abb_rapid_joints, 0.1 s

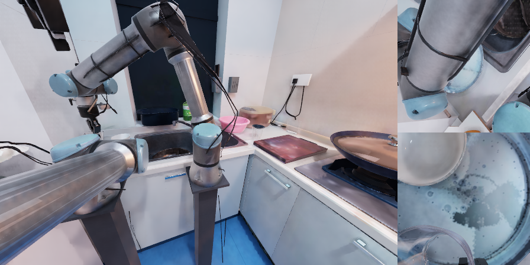R joints -17 -109 -99 -59 88 -55, 311 314 334, 5 4 -100, -78 -62 -7, 8. L joints -100 -19 -98 -123 109 -138, -20 169 695, 52 24 -82, -58 -61 -54, 88. Camera -425 -63 607, 89 -25 -38, -26 -97 1
T_ROB_R: MoveAbsJ [-16.9,-108.6,-99.3,-58.9,87.5,-55.4], vmax, fine, tool0;
T_ROB_R: g_MoveTo 8.3;
T_ROB_L: MoveAbsJ [-99.7,-18.7,-98.1,-123.3,108.7,-137.8], vmax, fine, tool0;
T_ROB_L: g_MoveTo 87.5;

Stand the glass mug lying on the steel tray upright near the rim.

T_ROB_R: MoveAbsJ [-15.6,-108.0,-100.7,-56.7,85.4,-52.6], vmax, fine, tool0;
T_ROB_R: g_MoveTo 0.0;
T_ROB_L: g_MoveTo 87.6;
